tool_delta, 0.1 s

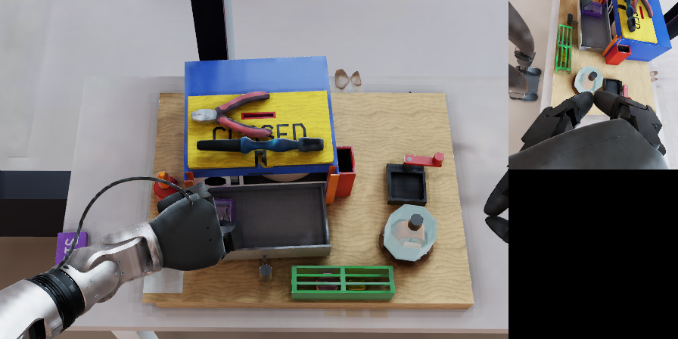R 260 703 290, -62 74 26, 2 -31 95, 0, tips -10 74 122, -9 82 120, -47 34 57. L -77 831 333, 3 90 44, 100 -2 -2, 2, tips 21 73 116, 25 81 121, 51 33 44. Camera 892, -1 89 45, 100 1 0

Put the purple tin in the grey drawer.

R500500500500500500500t500501500i500500500 L502504498498501500498i500500500m500500500
